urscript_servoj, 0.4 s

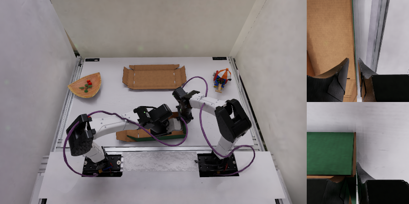R joints 32 99 60 -47 0 28, 223 -145 3, 5 3 -100, 9 -100 -3, 8. L joints -65 89 65 -41 10 20, 129 -6 79, 2 -45 -89, -100 -6 1, 20. Camera -181 18 937, 51 1 -86, 0 -100 -1
servoj([0.5556, 1.7343, 1.0519, -0.8239, -0.0053, 0.4818]) # right
rq_move(231) # right
servoj([-1.1339, 1.5594, 1.1366, -0.7111, 0.1775, 0.3429]) # left
rq_move(197) # left

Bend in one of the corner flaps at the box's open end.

servoj([0.5574, 1.7328, 1.0497, -0.8487, 0.0221, 0.4909]) # right
rq_move(255) # right
servoj([-1.1549, 1.3252, 1.0296, -0.9223, -0.0179, -0.2898]) # left
rq_move(211) # left
